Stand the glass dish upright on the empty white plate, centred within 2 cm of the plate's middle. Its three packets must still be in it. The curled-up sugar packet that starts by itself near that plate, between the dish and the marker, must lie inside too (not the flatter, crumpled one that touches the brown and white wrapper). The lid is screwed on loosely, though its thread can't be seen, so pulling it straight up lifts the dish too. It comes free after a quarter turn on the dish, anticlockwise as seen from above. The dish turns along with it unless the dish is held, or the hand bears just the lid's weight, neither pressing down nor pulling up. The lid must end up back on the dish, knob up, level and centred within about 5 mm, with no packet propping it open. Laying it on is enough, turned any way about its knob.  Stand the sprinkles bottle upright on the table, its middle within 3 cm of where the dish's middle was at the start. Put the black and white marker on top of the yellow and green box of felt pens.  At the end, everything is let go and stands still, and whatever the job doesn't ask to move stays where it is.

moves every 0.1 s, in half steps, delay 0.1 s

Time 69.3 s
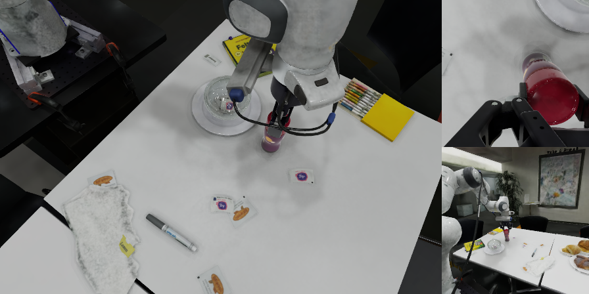C563 R532637333499600499541501591050e441518392

R516520503506504499490
R513518505506504499490
R513518505506504499490
R511518506506504499490
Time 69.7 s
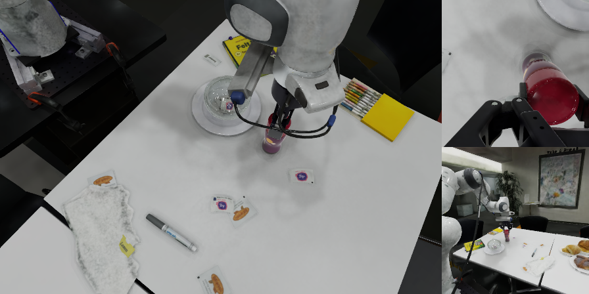C563 R532637333499600499541501591050e442520391

R511518506506504499490
R509516504
R506512501
R502506500
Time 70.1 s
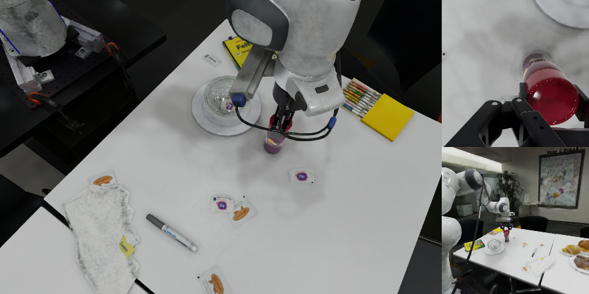C563 R534639333500600501543499590050e443521391

hold
R497498504
R497498504
R497498504
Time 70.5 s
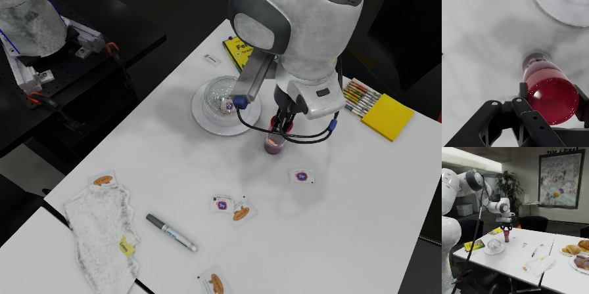C563 R534640333500600502543498590050e443522390

R498498502
R498498502
R498498502
R498498502
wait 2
R498498502500498500535
R498498502500498500535
R498498502500498500535
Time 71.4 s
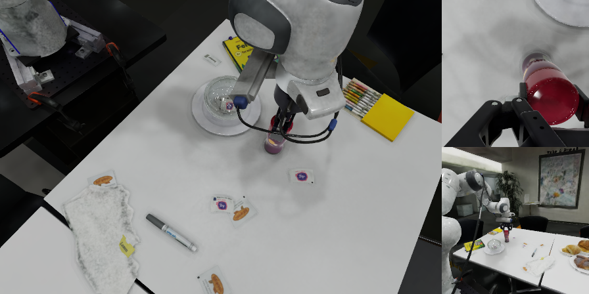C563 R534640333500600502543498590054e443522390

R498498502500498500526
R498498502500498500517
R498498502500498500508
hold
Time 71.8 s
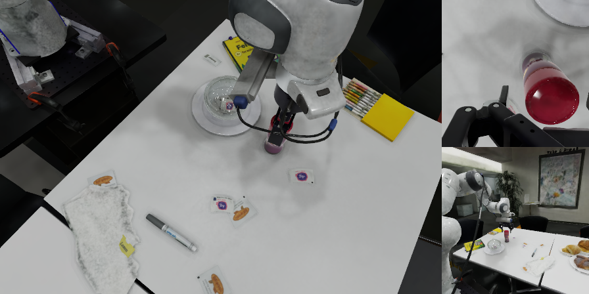C563 R534640333500600502543498590085e443522390

R496500501
R496500501
R496500501
R496500501
R496500501
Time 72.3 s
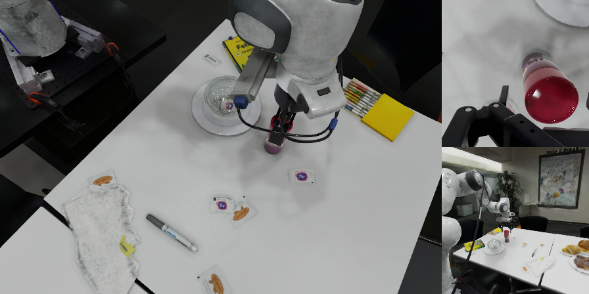C563 R534640334500600502542498591085e443522390

hold
hold
hold
hold
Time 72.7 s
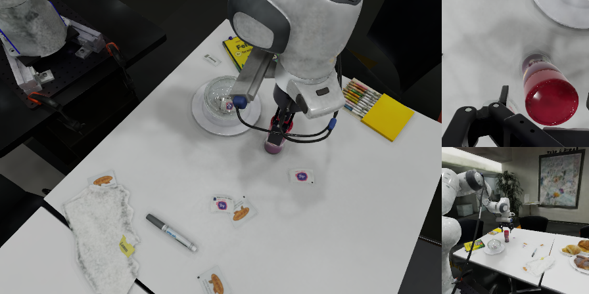C563 R534640334500600502542498591085e443521390

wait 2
R502488498
R500476498
R500442498
R496412497
R470408476498502502500
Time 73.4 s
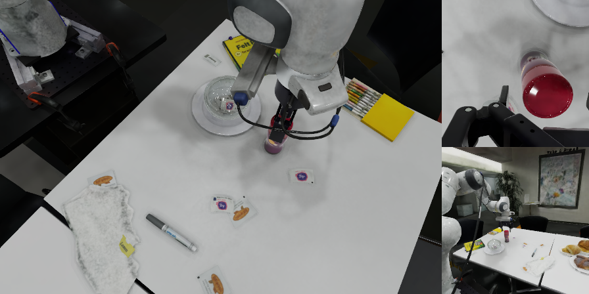C563 R535636334501600503542497591085e442520390

R444414454497504504500
R403448422497508504500
R373480400499508504500
R355510386499508504491
